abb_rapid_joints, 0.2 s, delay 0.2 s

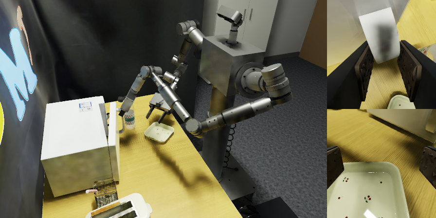R joints 94 -87 -121 -117 3 39 22, 359 -80 107, 71 55 -44, 61 -79 0, 77. L joints 18 109 -51 -69 -30 86 -47, 538 -82 195, 40 -25 -88, -48 -87 3, 24. Camera 693 1007 954, -28 -78 -56, -94 34 0
T_ROB_R: MoveAbsJ [94.1,-86.6,-120.5,-116.9,3.2,38.7,21.8], vmax, fine, tool0;
T_ROB_R: g_MoveTo 77.4;
T_ROB_L: MoveAbsJ [18.0,109.3,-50.8,-69.3,-29.9,86.3,-47.0], vmax, fine, tool0;
T_ROB_L: g_MoveTo 24.1;

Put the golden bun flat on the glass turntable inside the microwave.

T_ROB_R: g_MoveTo 77.8;
T_ROB_L: MoveAbsJ [10.6,112.9,-52.6,-54.5,-28.8,83.0,-50.6], vmax, fine, tool0;
T_ROB_L: g_MoveTo 0.0;
